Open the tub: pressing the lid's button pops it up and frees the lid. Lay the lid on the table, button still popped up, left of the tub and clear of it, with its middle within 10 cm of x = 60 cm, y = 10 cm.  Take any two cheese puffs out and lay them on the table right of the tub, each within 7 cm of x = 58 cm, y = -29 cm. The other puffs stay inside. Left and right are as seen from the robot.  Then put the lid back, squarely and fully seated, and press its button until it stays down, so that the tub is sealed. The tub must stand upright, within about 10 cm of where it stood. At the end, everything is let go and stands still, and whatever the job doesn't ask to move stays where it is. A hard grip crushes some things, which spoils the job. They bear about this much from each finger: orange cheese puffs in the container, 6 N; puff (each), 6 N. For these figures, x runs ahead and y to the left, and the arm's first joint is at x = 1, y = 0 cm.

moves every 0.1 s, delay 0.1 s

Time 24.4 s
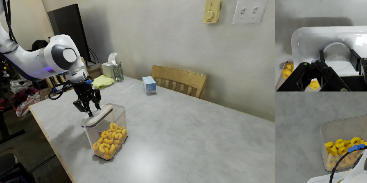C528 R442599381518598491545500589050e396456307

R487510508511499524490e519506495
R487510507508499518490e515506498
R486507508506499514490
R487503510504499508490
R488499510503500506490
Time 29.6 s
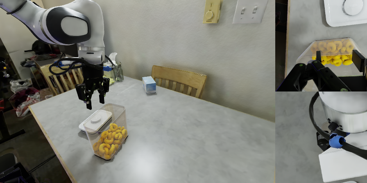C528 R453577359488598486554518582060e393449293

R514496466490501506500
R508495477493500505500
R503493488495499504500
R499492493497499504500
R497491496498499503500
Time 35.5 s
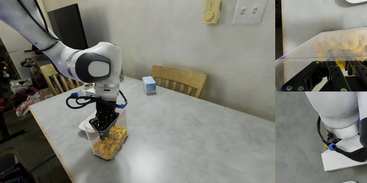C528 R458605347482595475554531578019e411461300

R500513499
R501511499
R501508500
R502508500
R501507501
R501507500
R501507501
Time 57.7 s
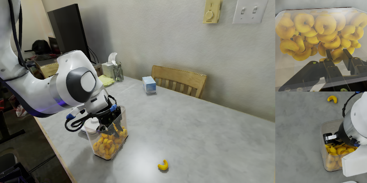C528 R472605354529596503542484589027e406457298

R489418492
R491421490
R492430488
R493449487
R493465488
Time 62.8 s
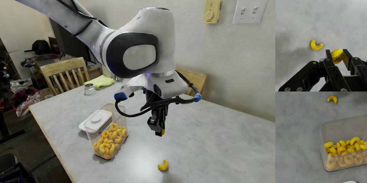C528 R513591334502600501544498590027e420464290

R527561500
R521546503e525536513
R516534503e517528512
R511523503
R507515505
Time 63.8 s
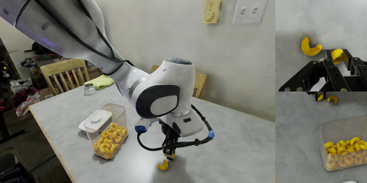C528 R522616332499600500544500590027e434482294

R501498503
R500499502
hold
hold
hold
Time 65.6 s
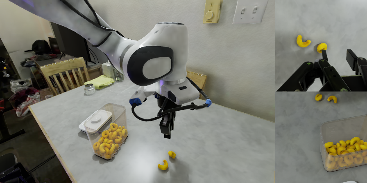C528 R519593341502600502542497591041e424470294

R414447526497502503500
R408463528497502503500
R407473529497503503500
R407483529497503502500
R408489529497503502500
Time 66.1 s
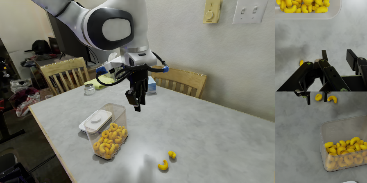C528 R493576357501600502542498591041e407456294

R410493529497503501500
R412494530498503501500
R414495530498503500500
R417496531
R425510528499503499500
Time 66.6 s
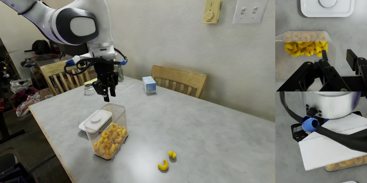C528 R462574374498600500542500591041e395451296

R432524525500503498500
R450544515
R465559508
R482562501
R492560498e519519528
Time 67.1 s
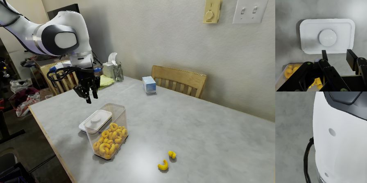C528 R440585384499600502544499590041e392451300

R498545497e514516523
R500531497
R500516498
R501505499
hold
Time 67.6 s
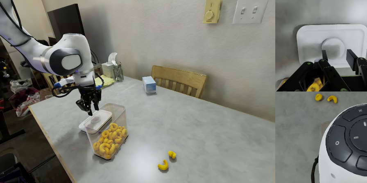C528 R438600384498600501544500590041e397457307

hold
hold
hold
hold
hold
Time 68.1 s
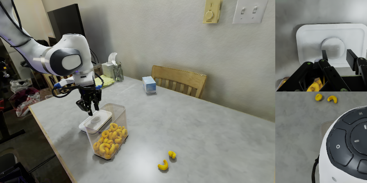C528 R438600384499600501544500590041e397457307

hold
hold
hold
hold
R499503500499499500523
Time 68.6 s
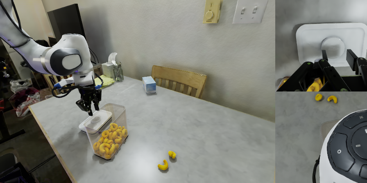C528 R439600384500600500545500589041e397457307

R499508500499499500523
R499514501500499501521
R499519501500499501512
R499526502
R499530502
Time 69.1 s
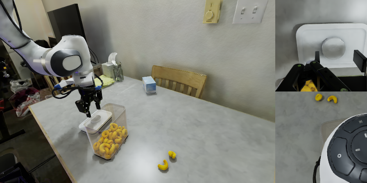C528 R438602384500600500544500590064e398457308

R499528502
R500525502
R500518503
R501512504
R501508504
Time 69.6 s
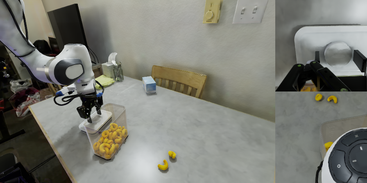C528 R438609383500600500543500590064e400461311

R501506504
R501505503
R501506503
R500505503
R500505502
R500503501
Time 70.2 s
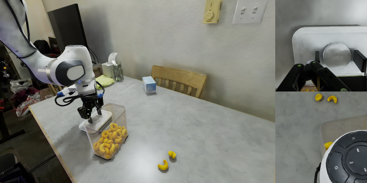C528 R438610384500600500543500590064e401461312

hold
hold
hold
hold
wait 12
R500499499500500500460
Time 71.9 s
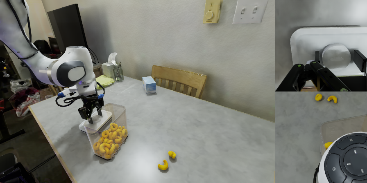C528 R438611384499600500543500590064e402462312

R500499499500500500460
R500499499500500500460
R500499499500500500460
R499500499499500500460
R499500499499500500460
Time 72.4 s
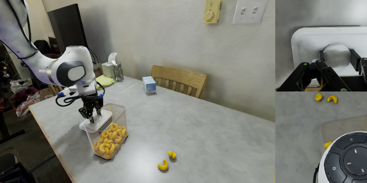C528 R438611384500600500543500590050e402462312

R499500499500500500460
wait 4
R500493499
R500486499
R499466499
R498447498
R497425496
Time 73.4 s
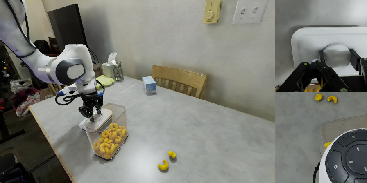C528 R439607385501600500543499590050e400460310

R494410495
R495404491
R496404488
R504420478
R512437470500499503490
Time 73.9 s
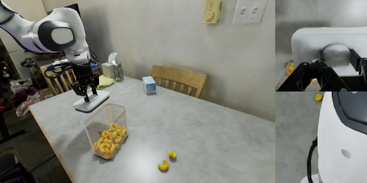C528 R440577384503600500545499590050e388449297

R527463456500499503490
R538483444500499504490
R544496437500499504490
R545501436501499504490
R537507448501499504490
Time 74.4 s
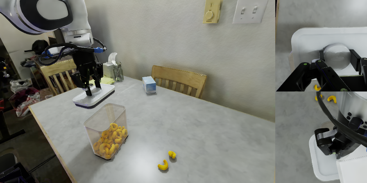C528 R453564366503600498545500589050e381445287

R528511460502499503490
R515514479503498503490
R507515493503498502490
R503511503504498501490
R502508508504498501490
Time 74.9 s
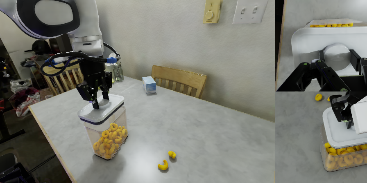C528 R462568350501600497546503589050e382445285

R503505509504498501490
R503503509503498501490
R503503509503498501490
R503503509503498501490
R503503508503499502490
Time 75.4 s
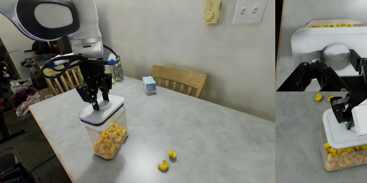C528 R462569351501600498546502589050e383445285

R503502506
R503501504
R503499503
R503498502
R501498501
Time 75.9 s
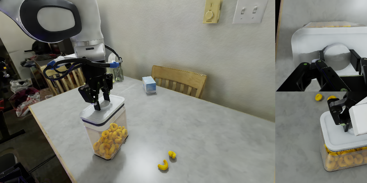C528 R463570352499600500545500589050e384445286

hold
hold
hold
hold
hold
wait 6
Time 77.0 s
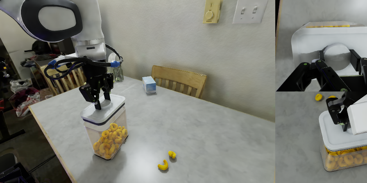C528 R463570353499600500545500589050e384445286

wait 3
R500502500500499499490
R500505500
R500508500500497499490
R501508500
R501511500
R501512500
R502514500
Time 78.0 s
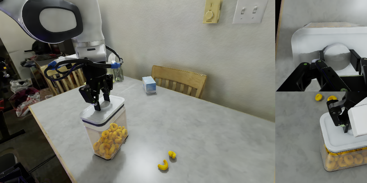C528 R462571352498600499544501590050e385446286

R502512501
R503513501
R504513502
R504514502501499497490
R503512501501499497490
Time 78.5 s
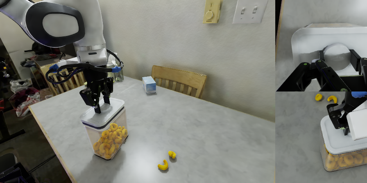C528 R462574352497600499544502590050e386446287

R503513501501499497490
R503514501501499497490
R503515500501499497490
R503513500501499497490
R502510500501499497490
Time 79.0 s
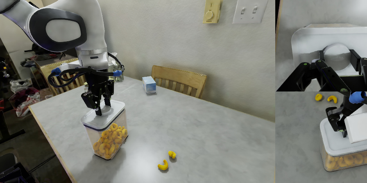C528 R462576352497600499544502590050e388447288

R503508500501499497490
R503506500501499497490
R503506500501499497490
R503505500501499497490
R502505499501499497490
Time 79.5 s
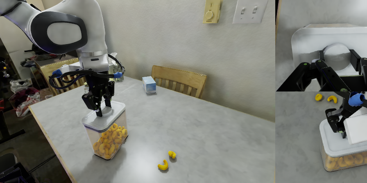C528 R462578353497600499544502590050e389447289

R501504498
R501502498
hold
hold
hold
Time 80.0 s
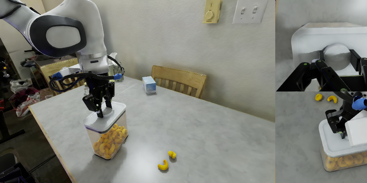C528 R463579353499600500543500590050e389447289

hold
hold
hold
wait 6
R499493499500500500514
R499485498500500500512
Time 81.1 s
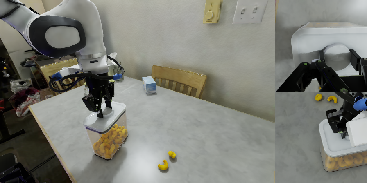C528 R463579352500600500543500590050e388447288

R499480498500500500512
R499475499500500500508
R498479499
R497484499
R496490499
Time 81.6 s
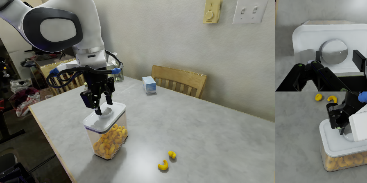C528 R463574352502600501543498590062e386446287

R496494499498500503500
R496495499498500503500
R497495500498500503500
R499494501
R501494503
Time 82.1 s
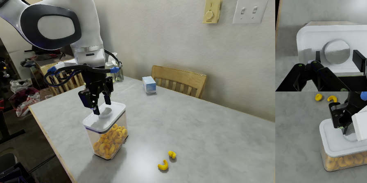C528 R462573351500600500543500590062e385446286

R502495504
R501498504
R500500503
R500502502
R499503502
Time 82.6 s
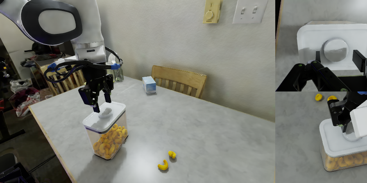C528 R463571352500600499543501590062e385445286

R499503502
R499503502
R500503502
R500502502
R500502502
R501501502
R501500502
R501499502
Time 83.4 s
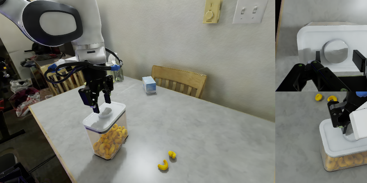C528 R462572352499600499543501590062e385446286

hold
hold
hold
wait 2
R501503500501500499460
R502506500501500499460
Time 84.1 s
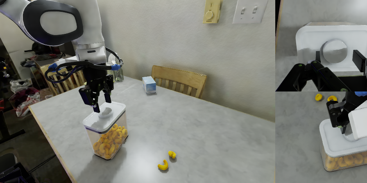C528 R462572352499600499543501590061e385446286

R502507501501500499460
R502509501501500499460
R503510501501500499460
R503509501501500499468
R503510501501500499477
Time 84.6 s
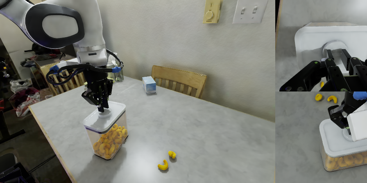C528 R462574352499600499543501590018e386446287

R503510501501500499486
R503510501501500499495
R502511500
R502514500
R502516500
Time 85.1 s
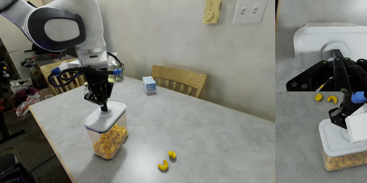C528 R463575353499600499543501590000e387446288

R502518499
R502519499
R501518499
R501519499
R501519498
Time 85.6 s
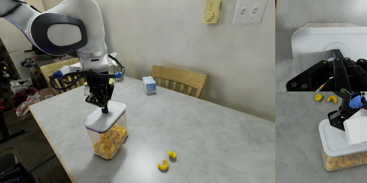C528 R463578353498600500543501590000e389447289

R501518498
R501518497
R500500500500500500500
hold
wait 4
R499492499500500500540
